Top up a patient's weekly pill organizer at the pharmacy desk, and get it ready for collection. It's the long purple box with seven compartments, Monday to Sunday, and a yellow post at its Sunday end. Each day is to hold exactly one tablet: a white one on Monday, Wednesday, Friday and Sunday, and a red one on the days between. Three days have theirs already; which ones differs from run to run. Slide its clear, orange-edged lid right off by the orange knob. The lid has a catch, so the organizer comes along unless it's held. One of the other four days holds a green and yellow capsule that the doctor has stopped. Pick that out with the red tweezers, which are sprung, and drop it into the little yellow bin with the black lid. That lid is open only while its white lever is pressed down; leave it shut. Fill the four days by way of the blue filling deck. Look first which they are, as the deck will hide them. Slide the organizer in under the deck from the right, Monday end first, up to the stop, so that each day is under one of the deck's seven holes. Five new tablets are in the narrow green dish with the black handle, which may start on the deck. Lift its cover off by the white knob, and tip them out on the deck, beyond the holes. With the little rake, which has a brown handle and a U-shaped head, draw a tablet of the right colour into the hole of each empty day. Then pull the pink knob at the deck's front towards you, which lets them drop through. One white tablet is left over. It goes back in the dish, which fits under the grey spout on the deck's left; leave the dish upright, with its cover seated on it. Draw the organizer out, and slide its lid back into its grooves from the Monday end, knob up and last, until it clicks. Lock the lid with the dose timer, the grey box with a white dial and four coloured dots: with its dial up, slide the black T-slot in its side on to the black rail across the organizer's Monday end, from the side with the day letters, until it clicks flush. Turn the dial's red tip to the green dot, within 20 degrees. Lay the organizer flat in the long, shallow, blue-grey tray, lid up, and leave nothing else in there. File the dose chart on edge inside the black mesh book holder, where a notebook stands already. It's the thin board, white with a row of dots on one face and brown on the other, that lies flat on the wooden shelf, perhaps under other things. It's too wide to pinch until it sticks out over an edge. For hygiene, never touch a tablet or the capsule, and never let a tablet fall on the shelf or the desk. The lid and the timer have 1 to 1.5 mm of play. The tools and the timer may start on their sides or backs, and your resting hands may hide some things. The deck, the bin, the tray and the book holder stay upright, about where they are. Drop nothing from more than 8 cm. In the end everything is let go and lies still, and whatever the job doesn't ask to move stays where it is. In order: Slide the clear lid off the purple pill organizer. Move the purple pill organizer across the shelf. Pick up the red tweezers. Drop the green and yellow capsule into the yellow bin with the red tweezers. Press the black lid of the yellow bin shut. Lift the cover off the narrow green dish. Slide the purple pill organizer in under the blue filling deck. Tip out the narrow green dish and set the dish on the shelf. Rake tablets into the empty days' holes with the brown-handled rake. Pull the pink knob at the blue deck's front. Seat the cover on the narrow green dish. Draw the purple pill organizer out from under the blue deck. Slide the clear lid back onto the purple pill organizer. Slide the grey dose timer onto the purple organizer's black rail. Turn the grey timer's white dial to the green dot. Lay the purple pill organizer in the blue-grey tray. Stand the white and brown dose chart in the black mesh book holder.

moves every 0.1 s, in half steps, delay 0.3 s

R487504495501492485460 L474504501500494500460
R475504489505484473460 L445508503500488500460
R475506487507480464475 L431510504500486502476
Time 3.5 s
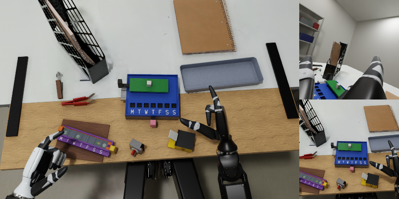C565 R532675332428460557568472567097e567711235 L445681298578449536469519593095e427706201

R477504488507480464491e572490530 L431510502500486502492
R478502490507480464500e574486534 L433508503500486502500
R480502492508482462500 L436508505500486502500
R482502491508482462500 L434508505500486502500
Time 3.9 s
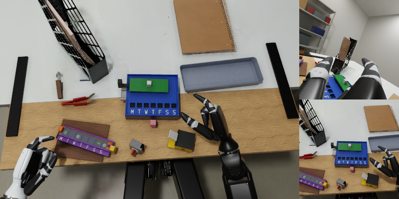C565 R526678329416473548555461574050e572710237 L435682299574448542462519591050e426705201

R477500488509480463500 L432506506500486502500
R476500491509480463500 L458502505500492502500
R476500493509480463500e552468553 L486500501
R476498493509480463500e549466557
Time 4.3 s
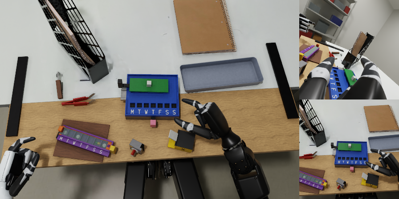C565 R520681326406494534532448579048e583708243 L422684299569448550453520586048e424704201

R478496494511480463500 L502496502
R478496494511480465500 L502496502
R474496493509480465500
R473494495509482465500
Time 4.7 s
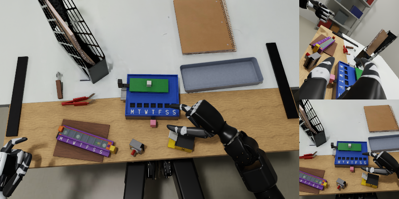C565 R514684323403517519506441581048e591703252 L418685300568449553450520584048e422703201

R472492493511480465500
R470492494511478465500
R471492498509480465500
R467490497510480467500
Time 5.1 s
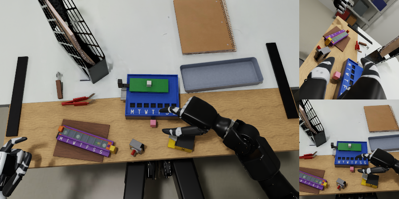C565 R509686320409540506479441578048e594697262 L418685300568449552450519585048e422703201

R462488494512480467500 Le509506504
R460490494510480467500 Le509506504
R460488492510478467500
R460488494510478467500 L500504500
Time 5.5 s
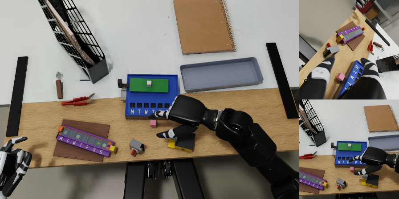C565 R503689317421562495454447571048e592689273 L418684300569449551451519585048e422703202

R460488494510478469500 L500504500
R460488492510478469500
R459490490510478467500
R457488488510478467500e444420554
